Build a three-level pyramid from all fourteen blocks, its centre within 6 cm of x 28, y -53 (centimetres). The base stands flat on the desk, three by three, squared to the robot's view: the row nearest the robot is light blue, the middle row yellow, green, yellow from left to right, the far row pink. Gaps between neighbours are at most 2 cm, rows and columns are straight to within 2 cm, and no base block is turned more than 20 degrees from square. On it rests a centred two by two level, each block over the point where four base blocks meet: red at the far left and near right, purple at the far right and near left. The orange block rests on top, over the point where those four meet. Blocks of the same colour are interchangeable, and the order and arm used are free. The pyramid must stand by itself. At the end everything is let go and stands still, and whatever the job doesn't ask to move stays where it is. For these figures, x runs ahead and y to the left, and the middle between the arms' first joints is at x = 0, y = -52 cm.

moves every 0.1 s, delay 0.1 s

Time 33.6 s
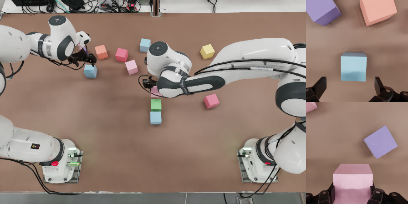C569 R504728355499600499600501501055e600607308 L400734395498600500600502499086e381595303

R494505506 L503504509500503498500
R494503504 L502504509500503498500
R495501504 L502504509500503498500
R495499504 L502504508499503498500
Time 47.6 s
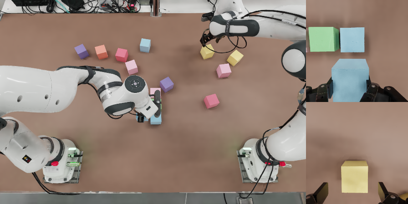C569 R588735434500600500594500534086e626616334 L485729320500600500500500400053e396593285

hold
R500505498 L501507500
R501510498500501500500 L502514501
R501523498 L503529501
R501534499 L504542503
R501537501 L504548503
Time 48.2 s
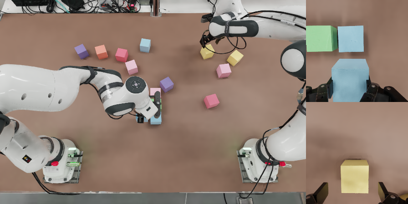C569 R588739433500600498594501534086e626617335 L484734320499600500499500400053e398594288

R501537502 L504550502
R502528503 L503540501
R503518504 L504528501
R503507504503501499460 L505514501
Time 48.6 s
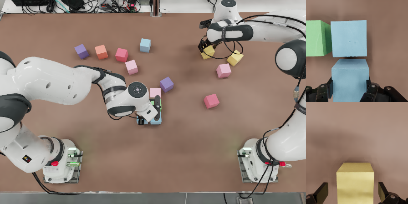C569 R588750433499600497594502533086e625621338 L484747320499600498499498400053e404598297

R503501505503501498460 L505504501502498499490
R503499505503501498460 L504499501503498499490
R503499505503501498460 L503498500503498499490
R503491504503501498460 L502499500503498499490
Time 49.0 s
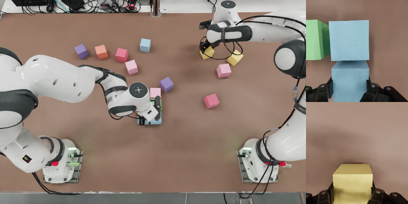C569 R588750433498600497594502533054e625622339 L485749320499600497499497400053e406600299

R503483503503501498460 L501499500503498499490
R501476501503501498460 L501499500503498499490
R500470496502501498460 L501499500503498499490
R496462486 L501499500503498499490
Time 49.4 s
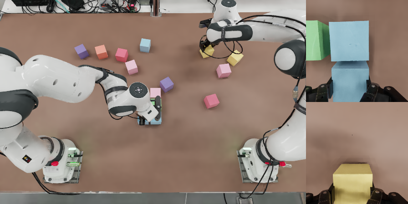C569 R587747435498600499594502534054e625621338 L485749320499600497499497400053e406600299

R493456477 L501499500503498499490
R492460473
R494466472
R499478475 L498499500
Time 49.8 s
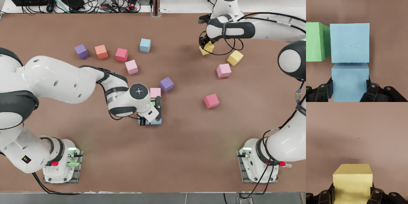C569 R583737433499600500594501534054e624617334 L486749320500600499501499400053e406600298

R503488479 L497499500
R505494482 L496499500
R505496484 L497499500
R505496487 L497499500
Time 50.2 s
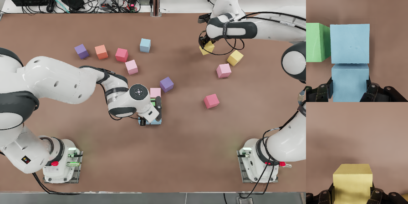C569 R583735430500600500594500534054e624614332 L486749320500600500501500400053e407600298

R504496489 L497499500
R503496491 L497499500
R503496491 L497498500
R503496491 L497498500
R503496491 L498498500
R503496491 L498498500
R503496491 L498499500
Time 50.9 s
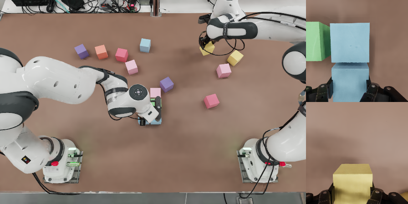C569 R584735430500600500594500533054e624613331 L486749320500600500501500400053e406600298

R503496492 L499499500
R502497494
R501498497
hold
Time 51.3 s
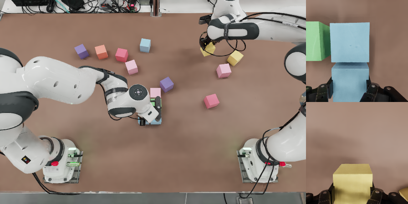C569 R584733427501600499595500533054e625612330 L486749320500600500501500400053e406600298

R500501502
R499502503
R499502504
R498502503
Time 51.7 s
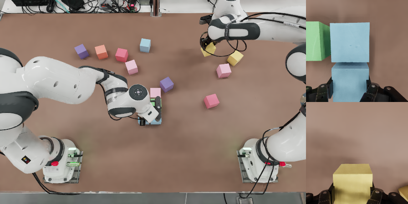C569 R585733427500600499595500532054e625611329 L485749320500600500501500400053e406599298

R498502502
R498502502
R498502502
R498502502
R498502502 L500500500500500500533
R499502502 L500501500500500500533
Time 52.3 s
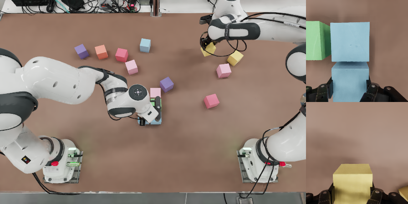C569 R585733427500600500595500532054e625611329 L485749320500600500501500400053e406599298

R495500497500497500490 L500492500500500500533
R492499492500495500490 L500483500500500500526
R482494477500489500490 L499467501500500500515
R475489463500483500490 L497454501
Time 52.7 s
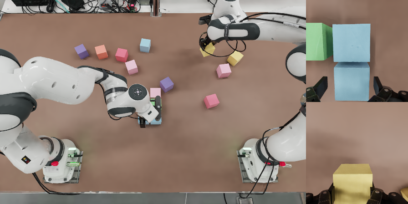C569 R582734426499600499594501535054e625610328 L486746321501600502501502400086e404598295

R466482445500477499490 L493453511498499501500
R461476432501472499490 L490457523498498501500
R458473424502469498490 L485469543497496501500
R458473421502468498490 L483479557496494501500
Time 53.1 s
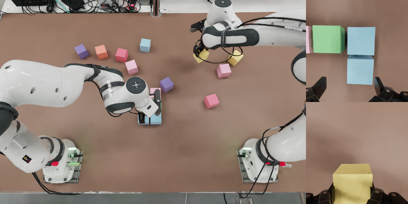C569 R568730409498600498583503556054e623605321 L483732328500600504505504400086e398594290

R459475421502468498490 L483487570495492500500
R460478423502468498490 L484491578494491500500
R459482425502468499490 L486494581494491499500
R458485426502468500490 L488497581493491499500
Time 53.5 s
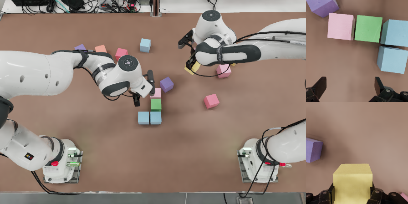C569 R552724385500600498561501579054e621598308 L475726351499600506515506401086e395594292

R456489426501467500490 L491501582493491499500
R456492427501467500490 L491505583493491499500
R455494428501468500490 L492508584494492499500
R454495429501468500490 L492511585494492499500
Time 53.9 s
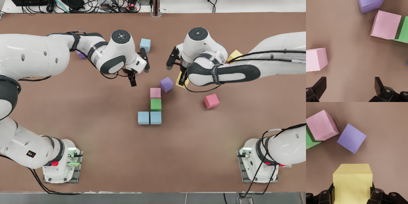C569 R537722361501600498532501595054e619595300 L469724376500600505528505404086e395597302

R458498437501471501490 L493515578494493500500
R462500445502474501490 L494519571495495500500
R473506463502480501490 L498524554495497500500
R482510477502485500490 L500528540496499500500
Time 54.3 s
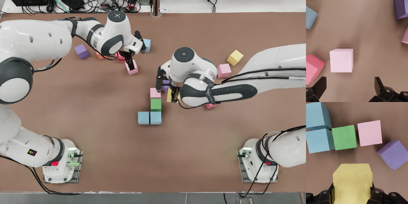C569 R525723341500600498507502600054e616595296 L464725398500600503537503407086e397603313

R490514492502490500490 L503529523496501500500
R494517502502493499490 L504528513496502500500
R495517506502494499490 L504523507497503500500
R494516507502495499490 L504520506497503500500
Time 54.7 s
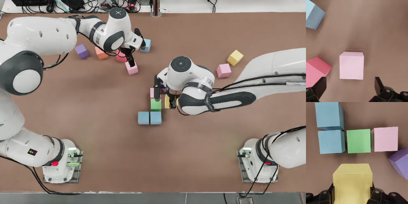C569 R524727337500600498501502600054e615595296 L464731402500600502538502408086e398607319

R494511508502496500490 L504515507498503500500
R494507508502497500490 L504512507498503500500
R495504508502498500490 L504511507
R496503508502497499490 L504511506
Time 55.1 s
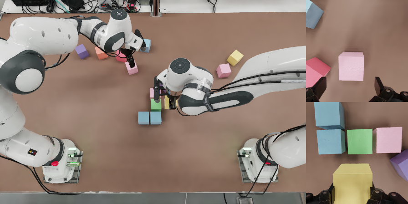C569 R523729337500600498501502600054e614596298 L464732402499600501538502407086e399608320

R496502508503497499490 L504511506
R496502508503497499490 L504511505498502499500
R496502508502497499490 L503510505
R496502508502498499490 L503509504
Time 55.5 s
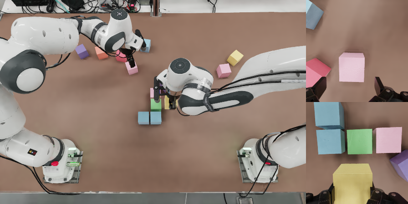C569 R523729337500600498500502600054e614596298 L464733402499600501538501407086e399608320

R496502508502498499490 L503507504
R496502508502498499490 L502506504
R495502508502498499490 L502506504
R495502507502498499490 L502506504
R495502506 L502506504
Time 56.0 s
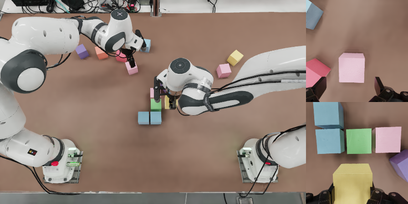C569 R524729338500600498500502600054e614596298 L464733402499600501538501407086e399609321

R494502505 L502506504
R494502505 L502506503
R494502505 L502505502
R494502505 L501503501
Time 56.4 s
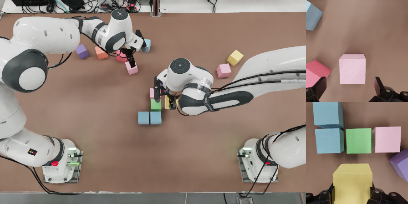C569 R524729338500600498500502600054e614596298 L465735403500600500536501407086e399609322

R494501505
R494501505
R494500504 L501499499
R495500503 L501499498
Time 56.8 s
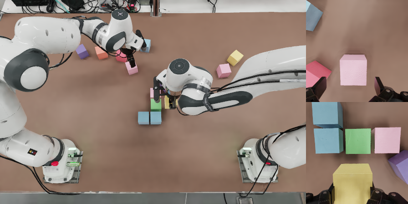C569 R523729338501600499498501600054e614597298 L465735404500600500536501407086e400610322

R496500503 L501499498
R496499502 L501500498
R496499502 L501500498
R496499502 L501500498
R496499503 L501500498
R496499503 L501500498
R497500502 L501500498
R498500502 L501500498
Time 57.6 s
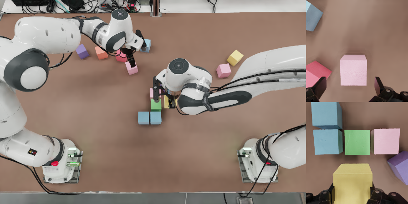C569 R523729339500600499498501600054e613597299 L465735404500600500536501407086e399610322

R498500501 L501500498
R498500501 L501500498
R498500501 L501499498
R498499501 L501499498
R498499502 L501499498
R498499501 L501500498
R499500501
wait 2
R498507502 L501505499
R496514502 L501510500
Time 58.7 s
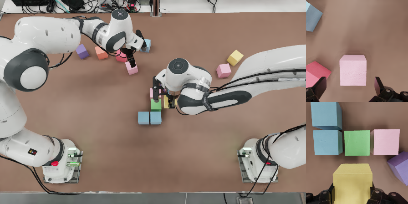C569 R523730339501600500499500600054e613597300 L465735404500600500536500407086e400610323

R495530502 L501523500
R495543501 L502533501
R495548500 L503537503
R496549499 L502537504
